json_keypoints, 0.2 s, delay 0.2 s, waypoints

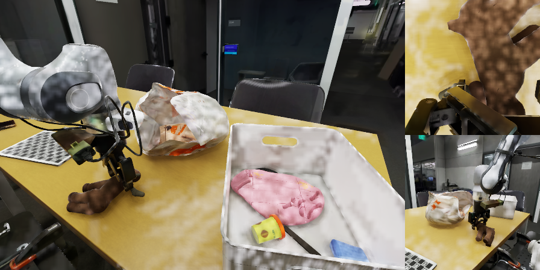R 379 106 37, 0 0 -100, 10 100 0, 79. Camera 178 -340 409, 70 54 -47, 60 -80 -2
{"arm": {"points": [379.1, 105.8, 156.5, 373.6, 57.1, 36.4, 383.4, 155.1, 36.6]}}

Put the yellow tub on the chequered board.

{"arm": {"points": [376.9, 105.4, 158.3, 372.1, 57.2, 38.1, 381.3, 154.5, 38.5]}}
